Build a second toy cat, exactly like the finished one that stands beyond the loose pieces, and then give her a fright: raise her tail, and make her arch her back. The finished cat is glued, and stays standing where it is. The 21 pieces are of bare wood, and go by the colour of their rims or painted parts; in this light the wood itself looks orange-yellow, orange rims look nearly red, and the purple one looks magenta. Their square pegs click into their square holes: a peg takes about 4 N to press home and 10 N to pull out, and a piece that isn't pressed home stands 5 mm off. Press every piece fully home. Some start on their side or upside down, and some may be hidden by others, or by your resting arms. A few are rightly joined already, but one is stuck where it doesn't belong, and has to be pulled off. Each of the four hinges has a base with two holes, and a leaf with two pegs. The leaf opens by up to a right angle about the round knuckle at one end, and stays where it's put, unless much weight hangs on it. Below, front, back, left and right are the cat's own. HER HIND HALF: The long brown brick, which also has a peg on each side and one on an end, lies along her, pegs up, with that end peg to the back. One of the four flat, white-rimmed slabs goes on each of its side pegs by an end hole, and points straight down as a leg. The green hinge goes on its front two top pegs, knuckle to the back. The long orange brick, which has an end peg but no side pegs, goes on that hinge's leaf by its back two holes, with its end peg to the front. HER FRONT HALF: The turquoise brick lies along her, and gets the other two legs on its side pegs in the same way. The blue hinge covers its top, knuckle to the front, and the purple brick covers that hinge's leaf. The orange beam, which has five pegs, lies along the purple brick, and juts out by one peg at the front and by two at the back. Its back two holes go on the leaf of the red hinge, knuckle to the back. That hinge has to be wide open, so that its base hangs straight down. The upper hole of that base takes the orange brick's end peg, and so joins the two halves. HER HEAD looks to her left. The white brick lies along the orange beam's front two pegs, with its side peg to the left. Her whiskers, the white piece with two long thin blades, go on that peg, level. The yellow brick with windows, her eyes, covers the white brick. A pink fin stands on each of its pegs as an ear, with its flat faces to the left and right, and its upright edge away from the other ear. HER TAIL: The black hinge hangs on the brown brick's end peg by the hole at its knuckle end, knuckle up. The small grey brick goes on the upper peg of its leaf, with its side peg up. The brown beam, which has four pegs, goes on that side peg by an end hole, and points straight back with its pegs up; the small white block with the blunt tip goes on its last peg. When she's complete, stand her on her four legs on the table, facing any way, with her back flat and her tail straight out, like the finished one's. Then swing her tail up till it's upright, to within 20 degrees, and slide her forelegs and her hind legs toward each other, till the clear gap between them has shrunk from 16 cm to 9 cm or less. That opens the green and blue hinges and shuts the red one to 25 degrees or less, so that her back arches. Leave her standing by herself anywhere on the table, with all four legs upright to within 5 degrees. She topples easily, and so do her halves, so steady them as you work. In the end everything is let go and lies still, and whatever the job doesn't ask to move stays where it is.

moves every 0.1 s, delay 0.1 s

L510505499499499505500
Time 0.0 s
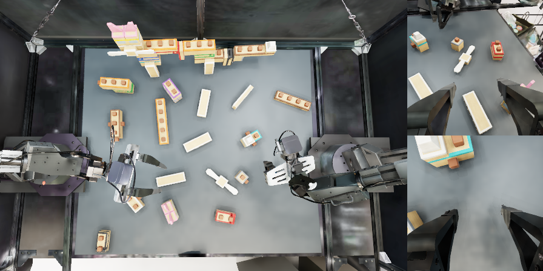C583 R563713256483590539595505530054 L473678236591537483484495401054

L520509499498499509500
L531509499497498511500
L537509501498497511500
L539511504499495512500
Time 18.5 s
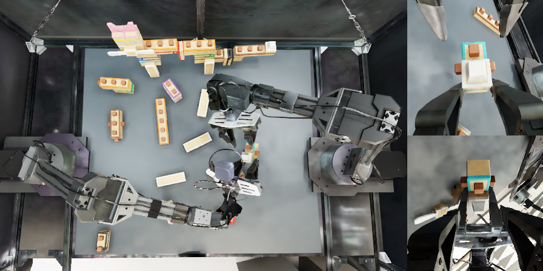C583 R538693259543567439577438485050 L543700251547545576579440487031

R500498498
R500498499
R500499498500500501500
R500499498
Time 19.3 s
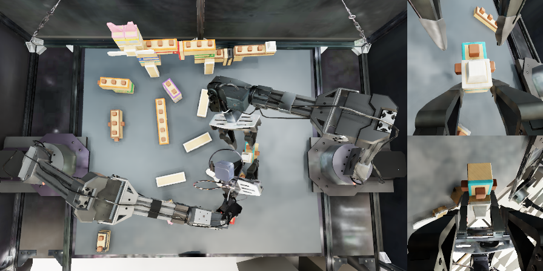C583 R539695258544565438575436486050 L543700251547545576579440487031

R499496499
R498495500
R498495500
R498494500
R498494500
R498495500
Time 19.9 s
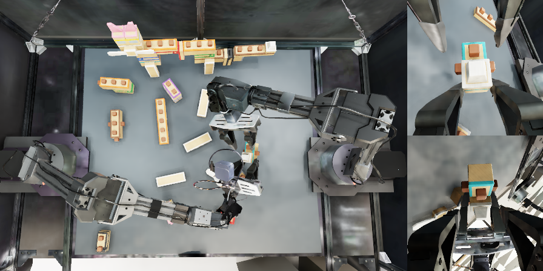C583 R540696258544564437575435487050 L543700251547545576579440487031

R498496501
R499496501
R499496501
R499498500
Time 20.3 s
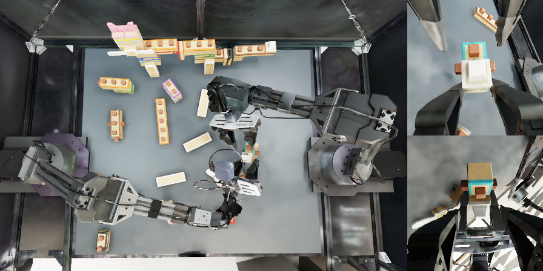C583 R539695258544565437576436487050 L543700251547545576579440487031

hold
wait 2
R501501497
R502502494500501499500
R503503493
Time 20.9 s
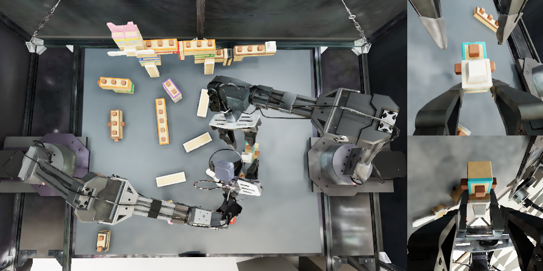C583 R539695258543565438576437486050 L543700251547545576579440487031

R504504492
R504504491
R505504490
R505504491499501499500
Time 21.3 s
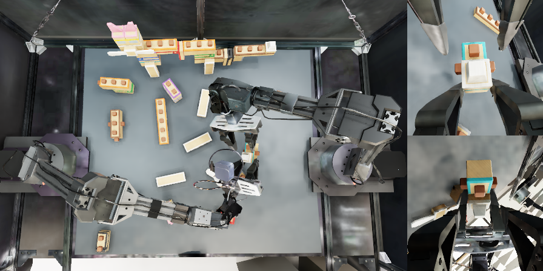C583 R540695256542565437576437486050 L543700251547545576579440487031

R505504492
R504504493
R504505493
R504505494
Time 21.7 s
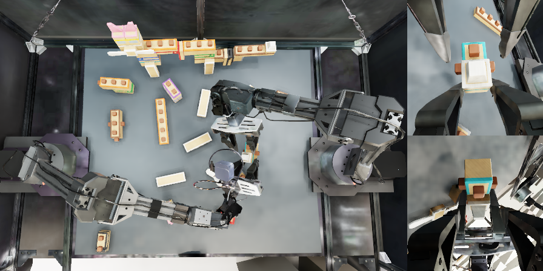C583 R540696255541565436576437485050 L543700251547545576579440487031

R504505493
R504504494
R504505493
R504504493
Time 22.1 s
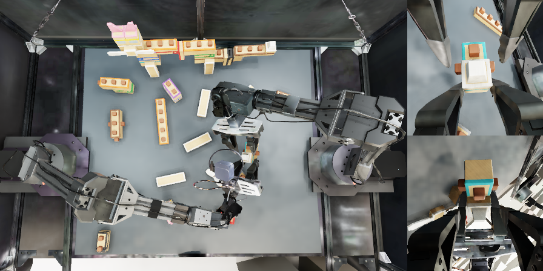C583 R541697254541565436576437485050 L543700251547545576579440487031

R504505493
R504504494
R504505494
R505505494
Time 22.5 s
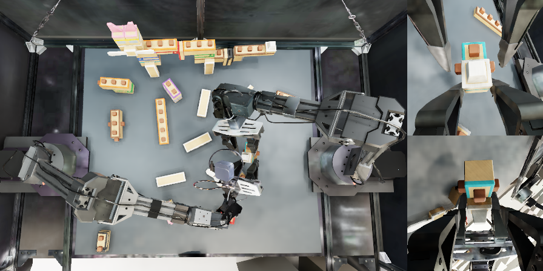C583 R541698253541565436576437485050 L543700251547545576579440487031

R505505493
R504504494
R504503495
R503503496
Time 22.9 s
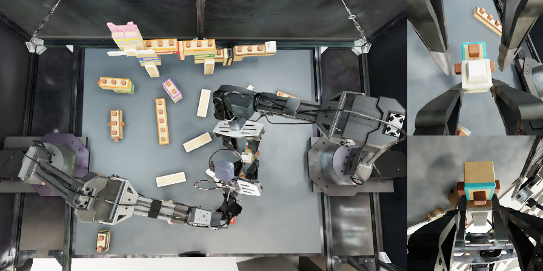C583 R542699253541565436576437485050 L543700251547545576579440487031

R503503496
R502502496
R501501498
hold
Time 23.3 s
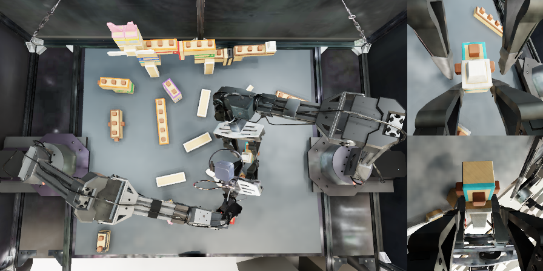C583 R542699252542565436576437485050 L543700251547545576579440487031

hold
hold
R500501500500500499460
R500501500500500499460
R500501500500500499464
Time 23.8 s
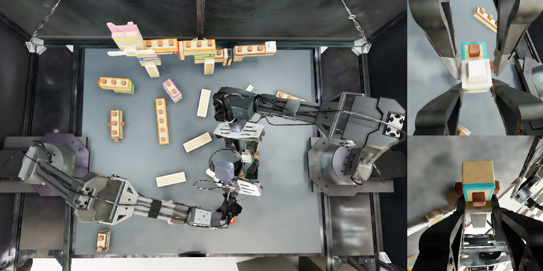C583 R542699251542565436576437485033 L543700250547545576579440487031

R501500500500500499470
R501500500500500499470
R501500500500500499470
R499500500 L499503499
R498498499 L500505499
R498497499 L500507499
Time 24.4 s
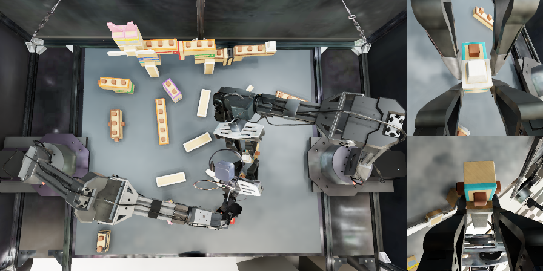C583 R542699251542565436576436485031 L544699250547545576579440487031

R497497498 L500510498
R496497498 L500512498
R495496498 L500514498
R494495499 L500514498
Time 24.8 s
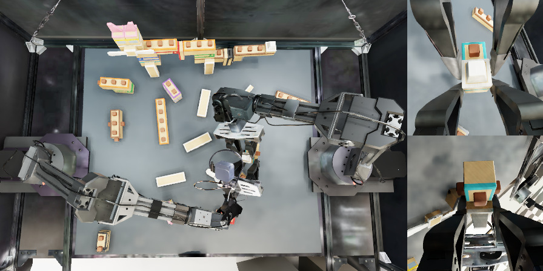C583 R543699251543564437575435485031 L544699250547544576579440487031

R492493499 L500514498
R492493499 L499514498
R491492498 L499515498
R490491498500501503490 L499514498
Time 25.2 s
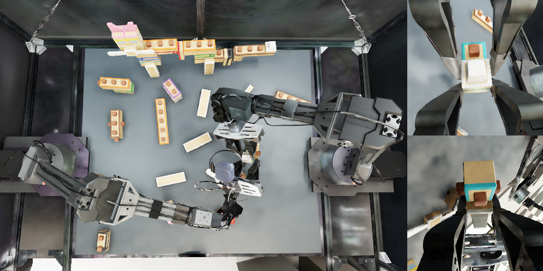C583 R543698252545564437574434486031 L544699251547543577578439487031

R488489499500501504490 L499514497
R489490498499501503490 L499514498
R492490500 L498505500
R491490502 L499496501
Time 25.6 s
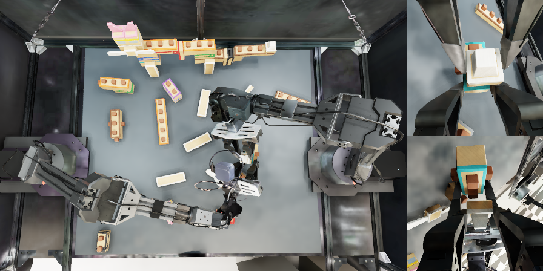C583 R540696251544564436574435486031 L544702250546545576579440487031

R490489502 L498491503
R490489502 L498489504
R492493501 L499487502
R495497501 L500486501
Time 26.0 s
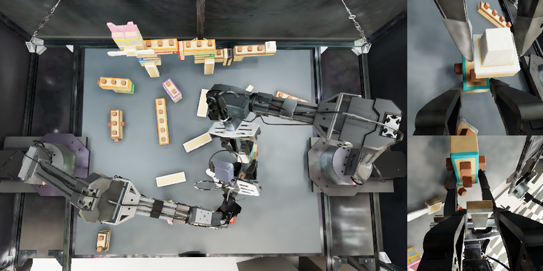C583 R538692251543564436575435486031 L543704250546546576580441487031

R496500500 L501486501
R497500500 L501486501
R497500500 L501486501
R497500501 L501486501
R498500501 L500490501
